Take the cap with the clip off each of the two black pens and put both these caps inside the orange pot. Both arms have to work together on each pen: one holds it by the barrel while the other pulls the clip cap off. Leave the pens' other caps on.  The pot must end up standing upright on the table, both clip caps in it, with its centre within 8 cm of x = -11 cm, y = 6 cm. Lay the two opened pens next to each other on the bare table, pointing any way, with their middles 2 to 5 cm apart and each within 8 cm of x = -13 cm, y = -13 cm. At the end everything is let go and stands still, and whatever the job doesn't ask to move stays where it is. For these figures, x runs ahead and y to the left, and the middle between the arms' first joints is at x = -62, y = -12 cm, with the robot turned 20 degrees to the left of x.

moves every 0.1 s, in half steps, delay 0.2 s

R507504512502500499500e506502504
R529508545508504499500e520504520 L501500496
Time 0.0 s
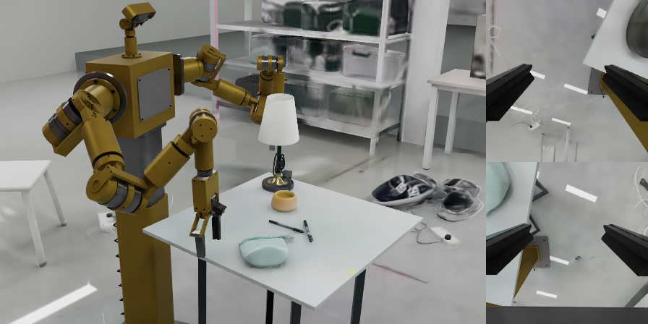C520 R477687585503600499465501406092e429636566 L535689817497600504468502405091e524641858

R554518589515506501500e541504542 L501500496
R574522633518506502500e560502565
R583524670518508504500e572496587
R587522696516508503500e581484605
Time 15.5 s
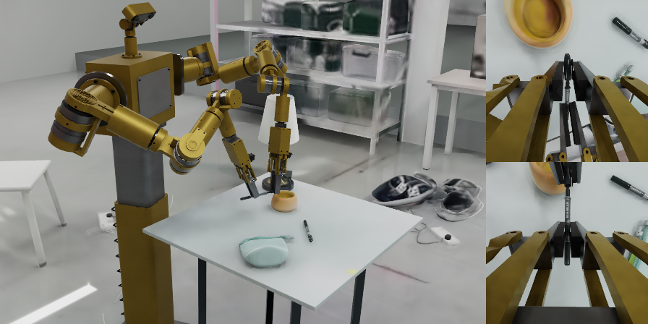C520 R511690694535593512545495411007e456632626 L529691702492596475544481412012e522577788

L506500504
L506500504
L505500502
L505500502
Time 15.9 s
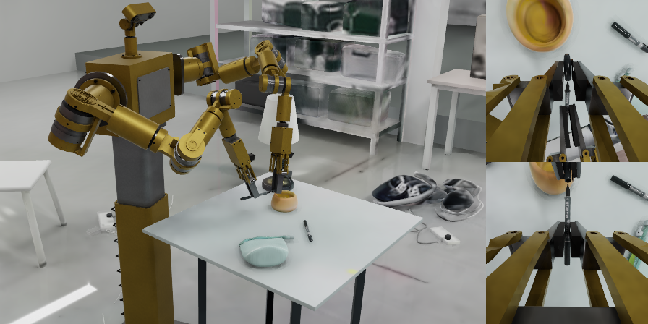C520 R511690694535593512545495411007e456632626 L530691703492596475545481413012e522577788

hold
L503490501
L505480502
L504488501
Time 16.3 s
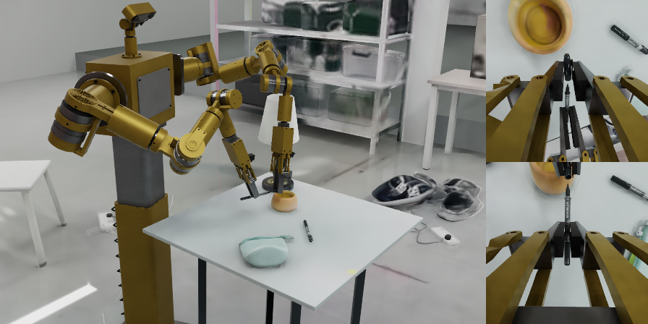C520 R511690694535593512545495411007e456632626 L531691704492596475545481413012e523577789

L502496499
hold
hold
R496504495e494514502
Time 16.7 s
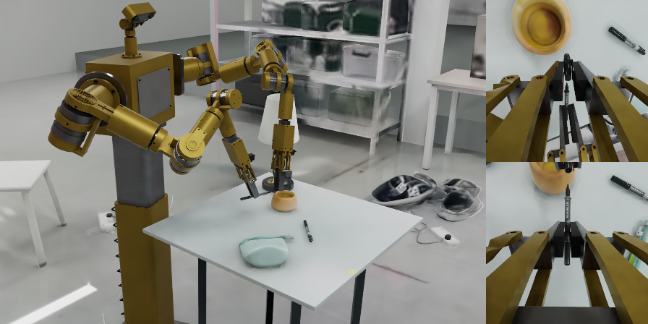C520 R511690694535593512545495411007e455634626 L532689704492596475545481413012e523576789

R491512480503506501494e475552507
R481528454507516502494e451594512
R470548417508530504494e428616512
R453568383503540509494e415616512
R441572379501540515494e419594511
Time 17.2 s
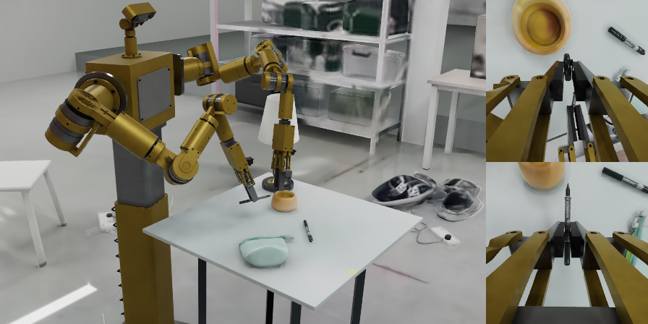C520 R509692685537592511537497407007e449645628 L532689704492596475545481413012e523576789

R451554418500528513494e443560508
R476526468500512506494e474526503
R492506496
hold
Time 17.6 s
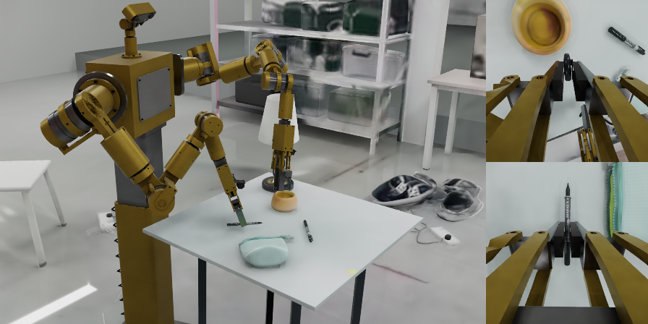C520 R500704665531595503515499401007e436661630 L532689704492596475545481413012e523576789

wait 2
L506514523513522483490e479486478
L529528568537564450490e443460444
L540518575540568445490e434456441
L518502532520532473490e464474473
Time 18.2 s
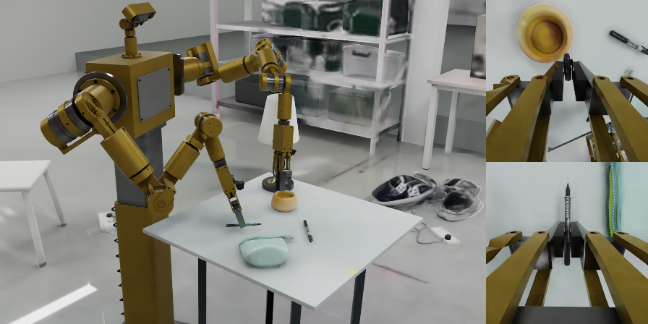C520 R500704664531595503515499401007e435662630 L535691709500599483529484406012e520574787

L505496507504506494490
hold
hold
hold
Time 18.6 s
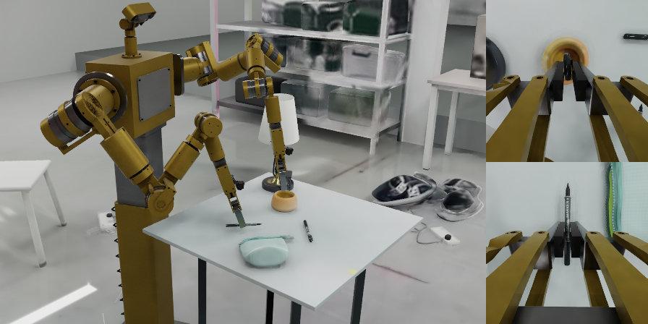C520 R500704664531595503515499401007e435662630 L538692716515599495505494400012e513570780

hold
R500506500 L502512499
R500512500 L506524500
R497516499502500499494 L505530502
R497516499 L505530502
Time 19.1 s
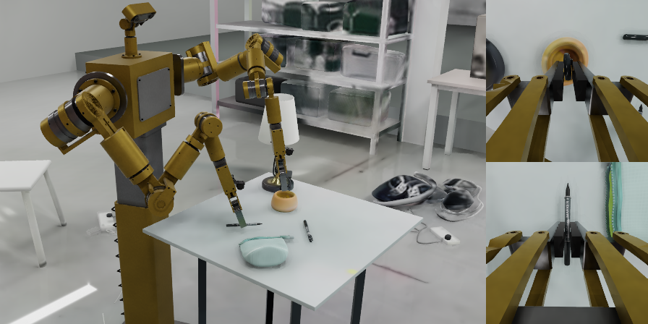C520 R500704665531595504515499401007e435662630 L538693716515599495505494400012e513570780

R499510496 L503518501
R499508498e502500482 L501518502
R500512500e501500480 L500524500
R501512496 L500530500
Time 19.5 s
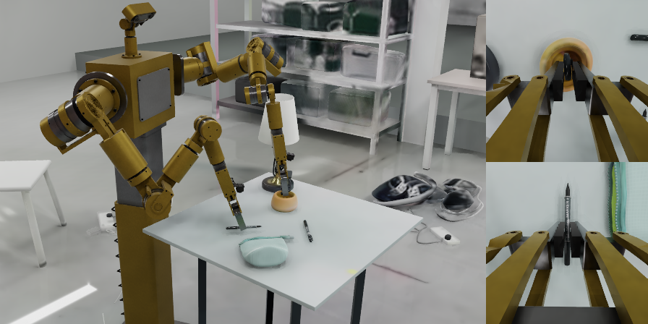C520 R500707665532595505514500401007e434664629 L540698716515599495505494400012e514573779

R499510498 L501528502
R500510500 L499520503
R500508500 L498512501
R499504498500500500514 L498506501501500502514
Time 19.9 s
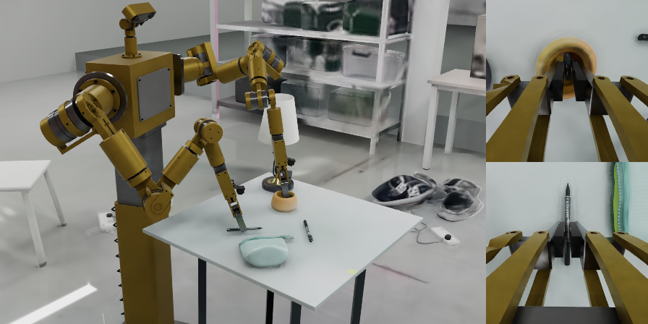C520 R500709665532595505514500401007e433664627 L540703716515599495505494400012e514576779

R497502499500500500509 L500502500500500500505
R500502500500500500506
R500500500
hold
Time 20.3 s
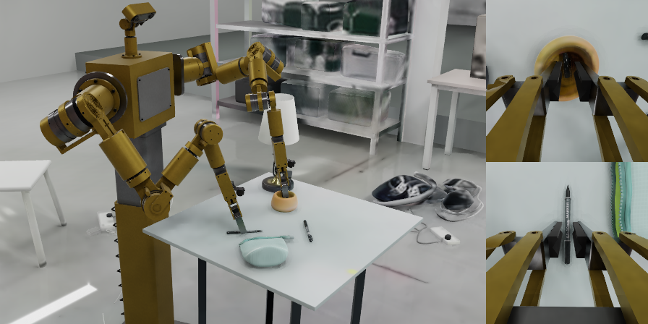C520 R500710664532595504514500401016e433664627 L540705716515599495506494400018e515577778

hold
R500494500 L498488501
R500488500 L498476501
R502484499e515488488 L502470499
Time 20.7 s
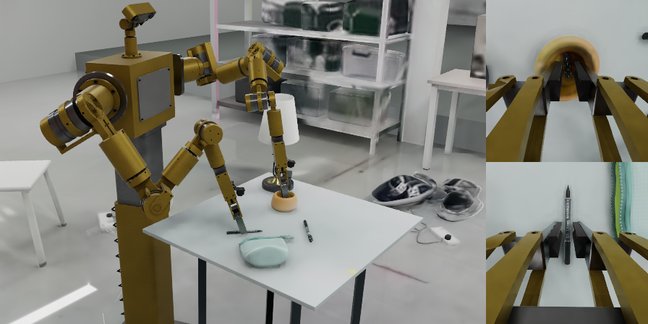C520 R500710664532595504514500401016e433664626 L540704716515599495506494400017e515577778

R501482502e517486487 L501470497
R503482497 L499470498
R502482499 L500472500
R502484499 L502470499
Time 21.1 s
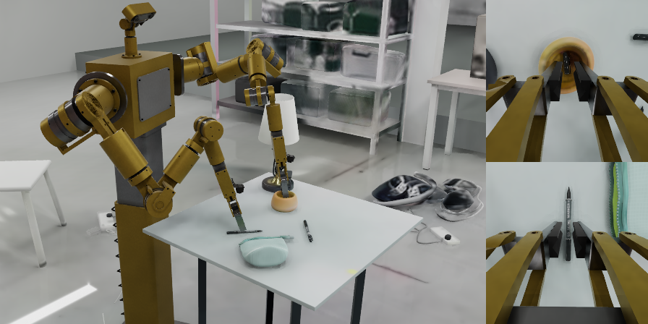C520 R500707665532595505514500401016e435663625 L540700716515599495505494400017e514574779

R503486501 L501476497
R501480502499500498540 L501482497500500500528
R500474500500500500540e520480491 L500484500500500500528
R503470501500500500527e523476487 L499484498500500500518
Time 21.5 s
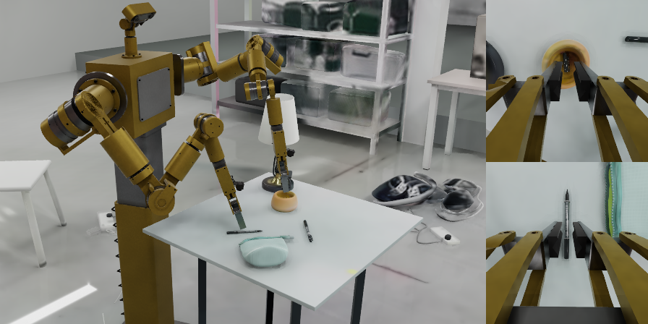C520 R499704664531595504515499401022e437661625 L539694716515599495505494400021e514571780

R505470496499500498508 L502482499
R502470499 L502484499
R502480499 L501490497
R503492501 L499496498
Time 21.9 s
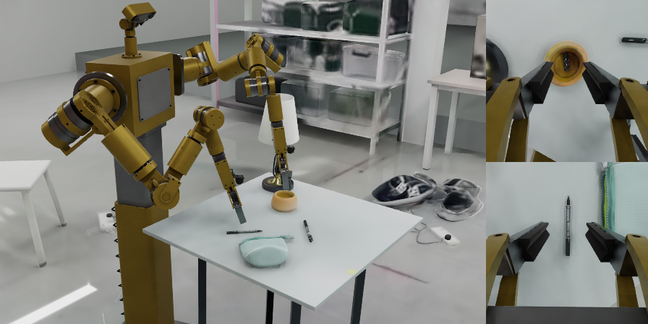C520 R499698664531595504515500401054e441657624 L539690716515599495505495400043e513570781

Re506492493
Re505494492
R501498497
hold
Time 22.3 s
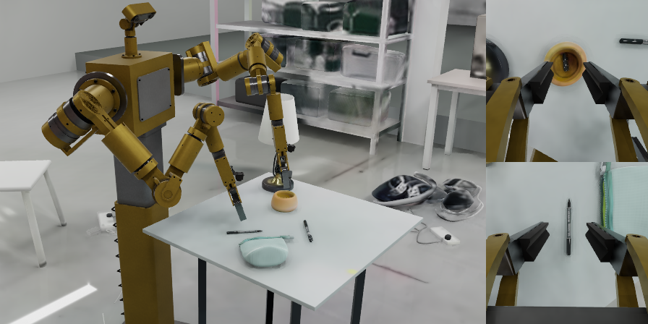C520 R500696665532595505514500401054e442655624 L540689716515599495505494400043e513569781

hold
hold
R504500499498498501500e504496499
R515500499498494501500e506494500
R529498502500490500500e509490501
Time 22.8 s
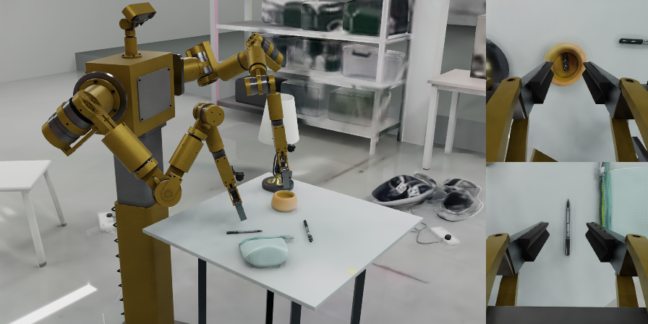C520 R500696664532595504515500401054e443655624 L540689716515599495505494400043e513569781

R540498500500488500500e513486500
R552498498498484501500e517480500
R561498499498480501500e520476503
R569498496500476500500e522472503
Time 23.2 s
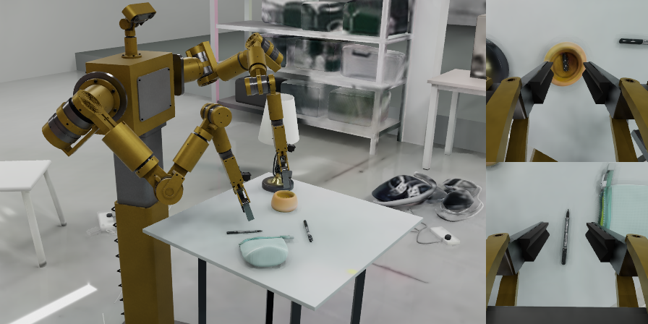C520 R507697664531595506524498403054e444653623 L540689716515599495505494400043e513569781

R573498495500476500500e523470500
R574498494500476500500e524466502
R574498494501472497500e524464502
R572500493501472497500e522466501
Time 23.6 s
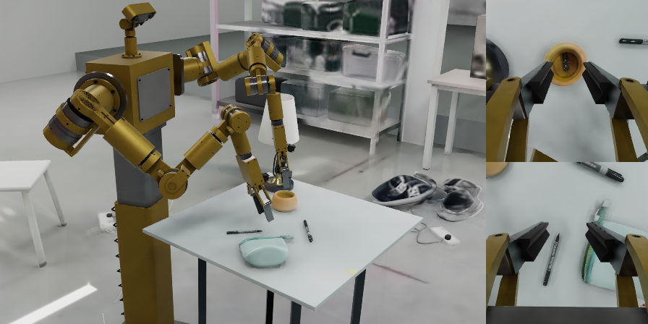C520 R520697663530595510540497408054e448648624 L540689716515599495505494400043e513569781

R569502492501472496500e522464501
R564500496502474495500e521464499
R556504495502474495500e519464499
R552502496502474493500e517466500
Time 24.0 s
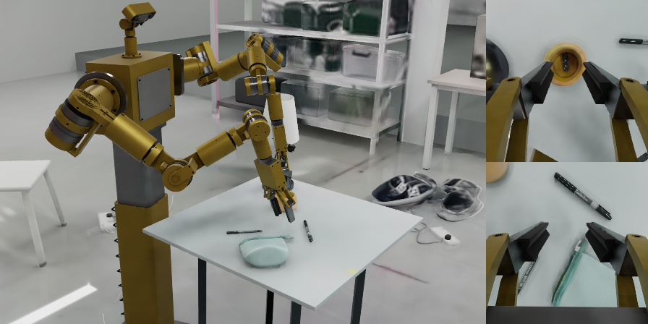C520 R538698662529594518562495422054e454640624 L540689716515599495505494400043e513569781

R545502496502478493500e515468501
R536504500502480495500e513470502
R529504502502484495500e511474500
R522500503501488496500e509478501
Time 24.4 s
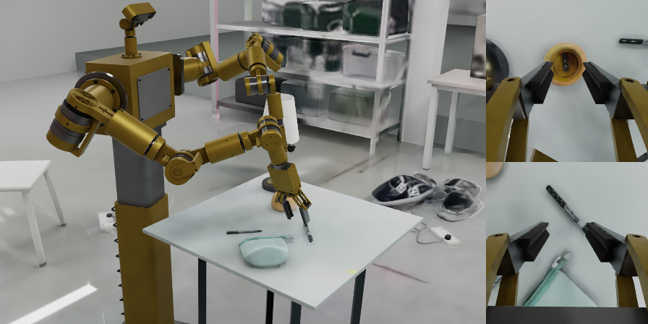C520 R548699661530592524576492436054e457633624 L540689716515599495505494400043e513569781

R515500501501490497500e507482502
R509498501501494497500e504490501
Re502496499
hold
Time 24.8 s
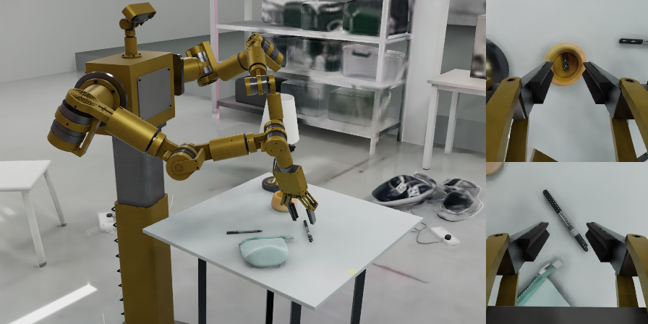C520 R552700661530591528582491443054e459629624 L540689716515599495505494400043e513569781

hold
hold
hold
R506510504500500500483
R509522507500500500483
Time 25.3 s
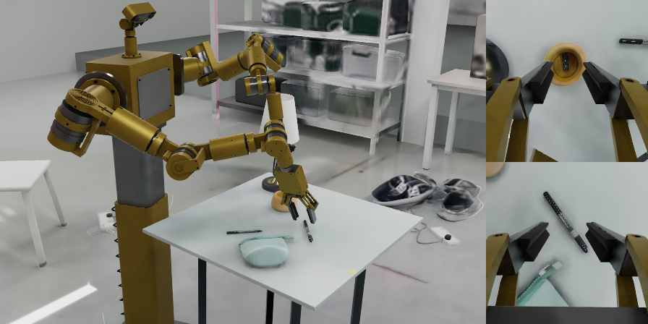C520 R552699662530591529582491443054e459629624 L540689716515599495505494400043e513569781

R508524510501500502489
R508524510
R509520512
R508520510
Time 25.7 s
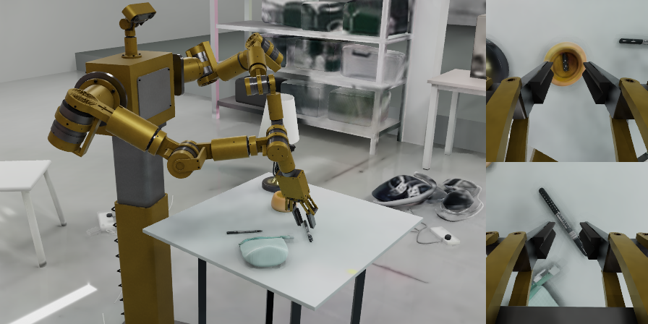C520 R554704662530591528582490443036e459627625 L540689716515599495505494400043e513569781

R505510507
R502508506
R505512507
R504512505
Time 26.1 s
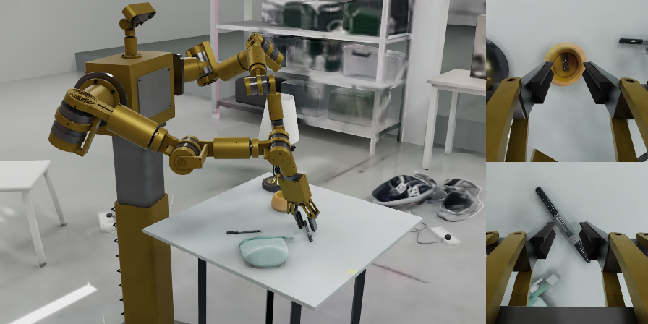C520 R556708664530591528582491443036e460624627 L540689716515599495505494400043e513569781

R501506504
R501504502500502500496
R503502501
R501504502500500500495
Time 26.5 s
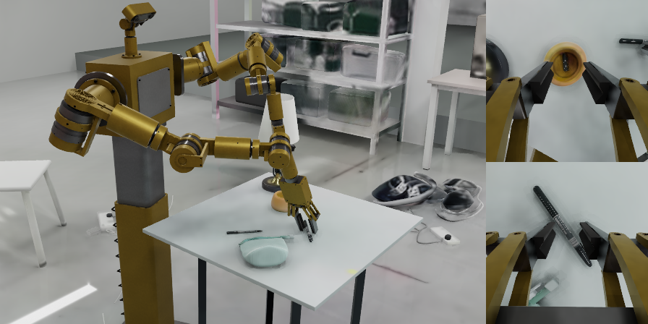C520 R556710664530591528582491443036e461623628 L540689716515599495505494400043e513569781

hold
R501502502
R501502502
R501502502500500500478
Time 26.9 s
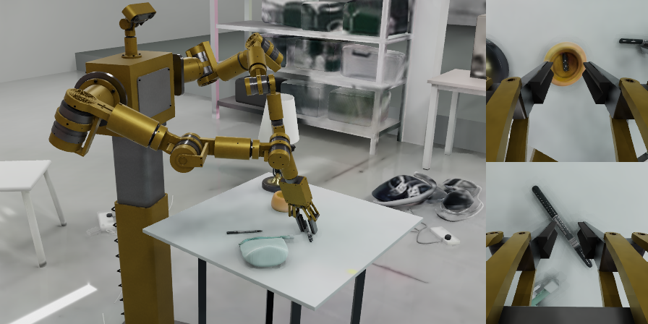C520 R557710664530591528581490443031e461623628 L540689716515599495505494400043e513569781

R501500502500500500478
R500500500500500500488
hold
hold
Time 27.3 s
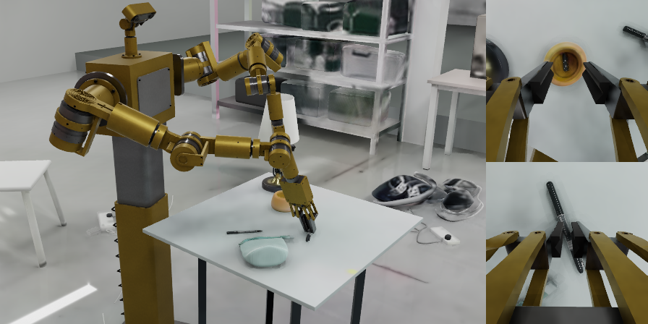C520 R558710665531591528581490443012e461622628 L540689716515599495505494400043e513569781

hold
R500488500500500500489
R499476498500500500489
R501472497500500500490
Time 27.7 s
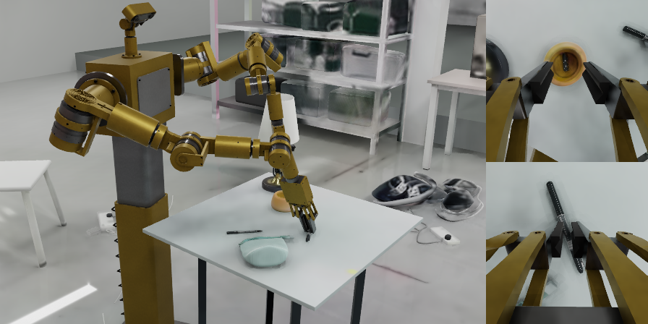C520 R557709665531591528581490443012e461622628 L540689716515599495505494400043e513569781

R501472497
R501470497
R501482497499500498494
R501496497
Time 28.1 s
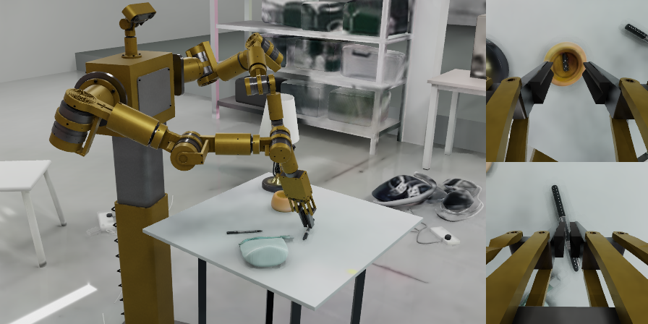C520 R556705665530591528582491443003e461622628 L540689716515599495505494400043e513569781

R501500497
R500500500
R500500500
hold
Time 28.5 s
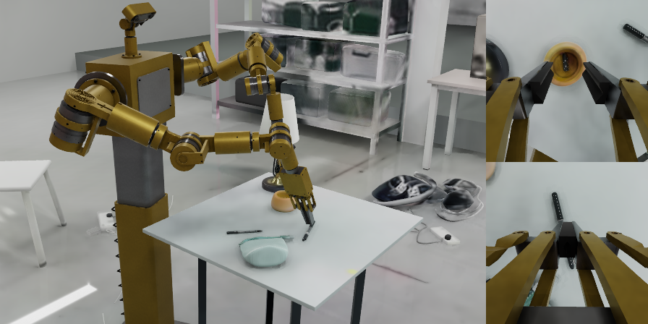C520 R557702665531591528581490443000e461623628 L540689716515599495505494400043e513569781

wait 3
R498500501508498499540
R497500503516498496540
R497508497510500498532
R496514495501500502512
R500508500
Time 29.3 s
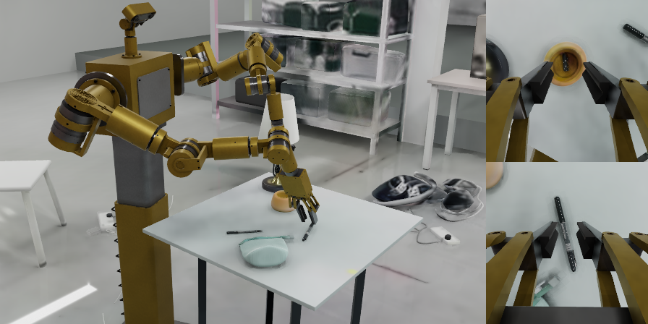C520 R557702666531589534582493443034e460626625 L540689716515599495505494400043e513569781

R501504502
hold
R500502500
R500504500
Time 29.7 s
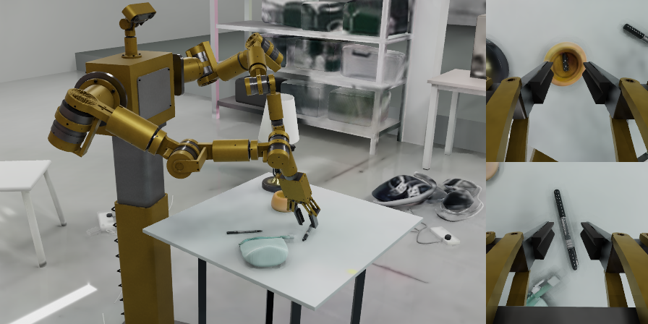C520 R556705665531589534582493443040e460626625 L540689716515599495505494400043e513569781

R500504500
R498506501
R500504500
R500506500
R500506500
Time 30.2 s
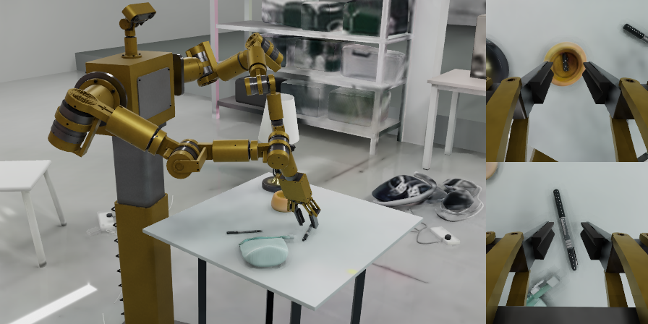C520 R556705665531589534582493443040e460627625 L540689716515599495505494400043e513569781

R500506500
R498504501
R498502501
hold
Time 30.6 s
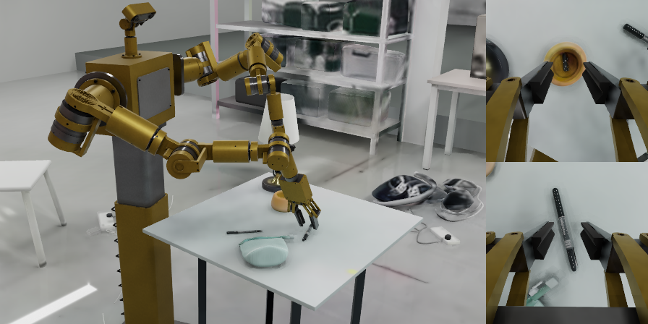C520 R557706665531589534582493443040e460627625 L540689716515599495505494400043e513569781

hold
hold
R501508504502500499491
R503516508501500497491
R500518506500500500491
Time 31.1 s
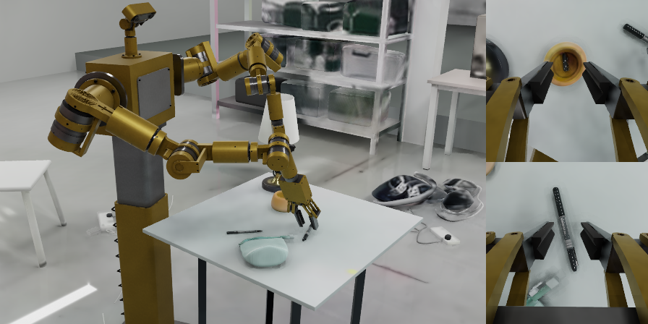C520 R557706665531589534582493443038e459627625 L540689716515599495505494400043e513569781

R497516503
R499508503500500500495
R500506500
R500506500
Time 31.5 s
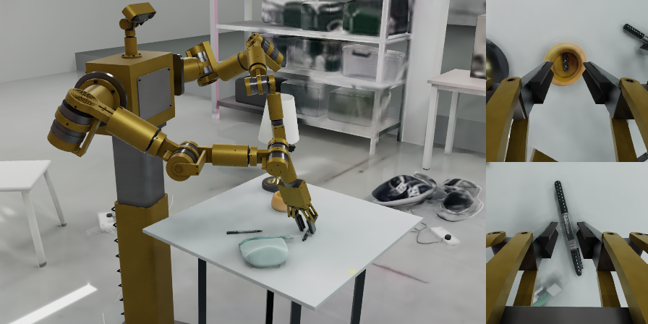C520 R556710666531589534582493443028e459628626 L540689716515599495505494400043e513569781

R500506500
hold
R499502503
R499502503500500500483
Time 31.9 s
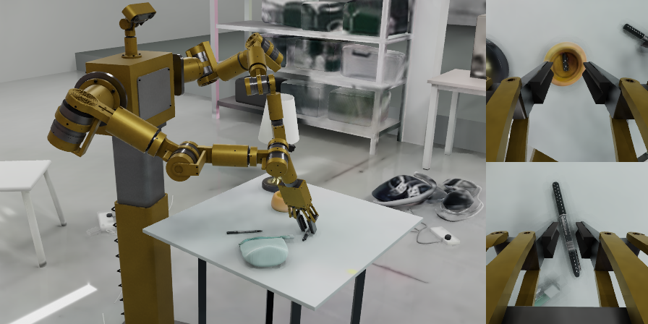C520 R557710666532588534582493443025e459628626 L540689716515599495505494400043e513569781

R500502500500500500483
R500502500500500500491
hold
hold
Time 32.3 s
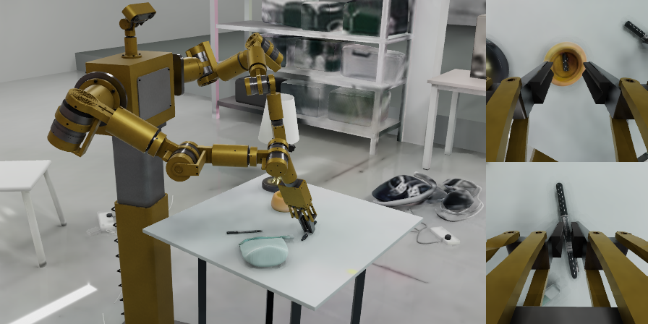C520 R557710666532588534582493443011e459629626 L540689716515599495505494400043e513569781

hold
R500496500500500500490
R500492500500500500490
R500482500500500500491
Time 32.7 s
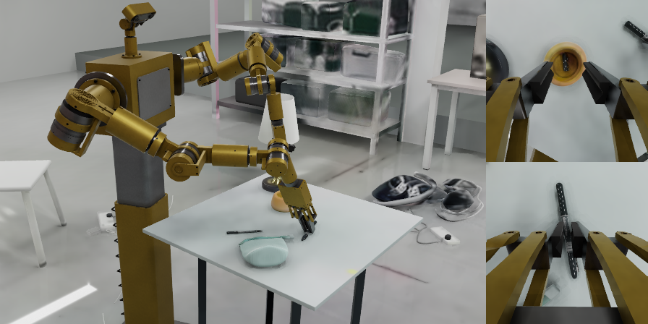C520 R557710666532588534582493443011e459629626 L540689716515599495505494400043e513569781

R502474499
R504470499
R502468499
R502476499
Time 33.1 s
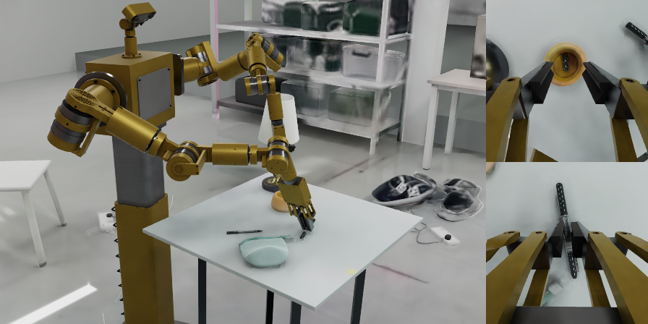C520 R556708666531589535582494443010e459628626 L540689716515599495505494400043e513569781

R504488499
R502496499
hold
hold
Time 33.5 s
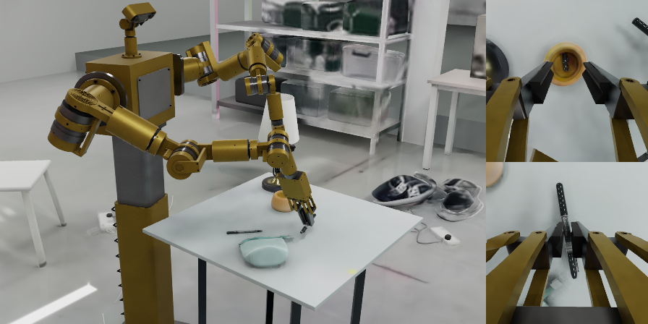C520 R556704667531588535582493443010e459627626 L540689716515599495505494400043e513569781

hold
Re500500500
R499498504503504503491e500502500
R498498511508512504491e499504503
R495496517511516507491e497512503
R494498517512518509491e498504507
R493494526515524512491e496508508
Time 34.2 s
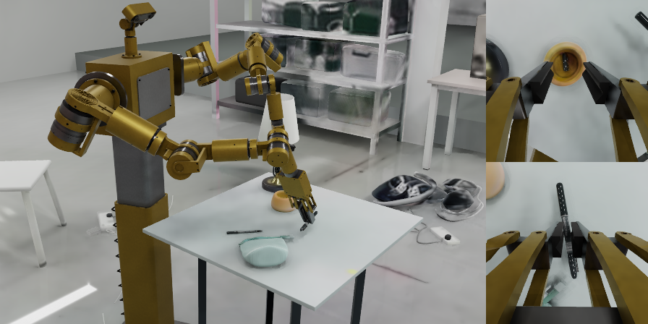C520 R557702668532588536579496439010e459627626 L540689716515599495505494400043e513569781

R491494529516526513491e497508510
R491492533518528515491e495510510
R491492533521532516491e495514510
R489492534522534520491e493516511
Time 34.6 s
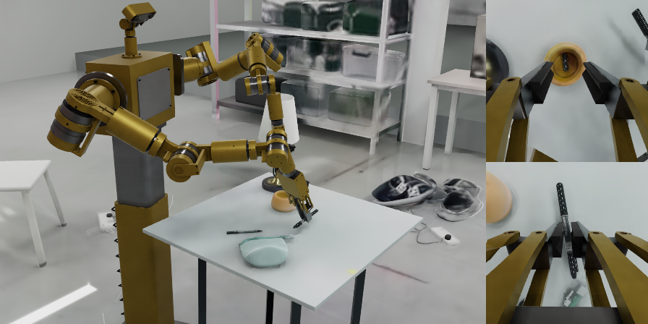C520 R555702673531586540564512424010e459629627 L540689716515599495505494400043e513569781

R487492535523534521491e494514513
R486488537523536521491e492518514
R485490535523538523491e490522512
R487490535523538523491e491520512
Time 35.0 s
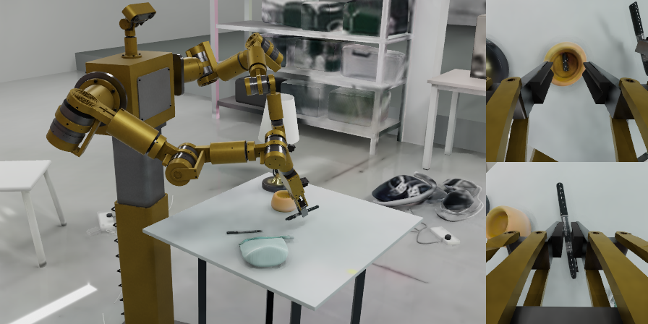C520 R552699680529584546538534414010e458632630 L540689716515599495505494400043e513569781

R486490533523536523491e491518512
R486490531524536525491e492516514
R487490528522536526491e492514514
R487490528522532526491e492512514
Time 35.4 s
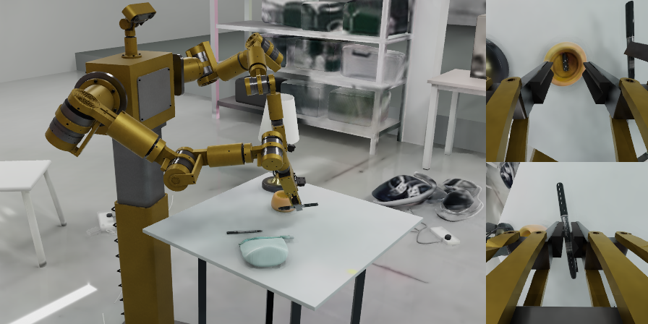C520 R549697687529580553503554416010e456636632 L540689716515599495505494400043e513569781

R487490524522530524491e491512512
R489488521520530525491e491514510
R488492519517528524491e491512510
R490492519516524520491e491514510
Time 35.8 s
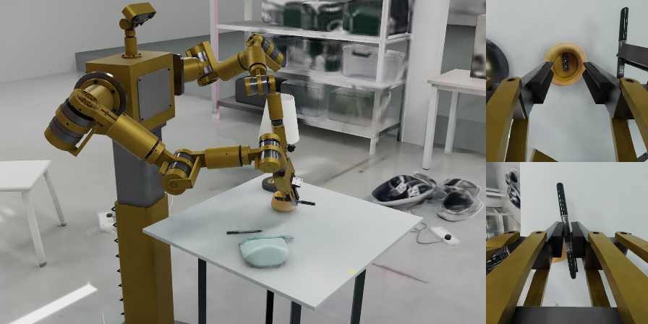C520 R547695692528576559470565430010e454638635 L540689716515599495505494400043e513569781

R491494516515522518491e493512509
R493494511512518515491e494510507
R493496509509514512491e496506506
R496496508505510509491e498504505
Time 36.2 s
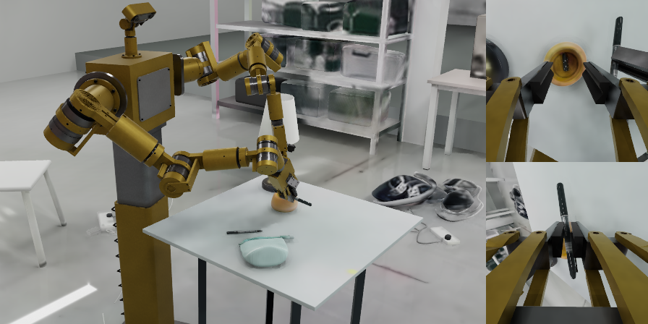C520 R545693696528573562448566446010e453640636 L540689716515599495505494400043e513569781

R498498505504504505491e499500503
Re500500500
hold
hold
